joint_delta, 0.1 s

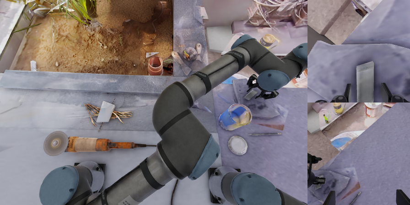R joints -118 -53 -112 -76 83 15, 223 -611 432, 35 -33 -88, -70 -71 -2, 88. L joints -143 -159 -23 -87 90 -4, 430 -487 51, 0 -1 -100, -75 -66 1, 47. Camera 76 2 767, 37 3 -93, 4 -100 -1

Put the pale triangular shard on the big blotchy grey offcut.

R500500500500500500501 L500520496495499500501
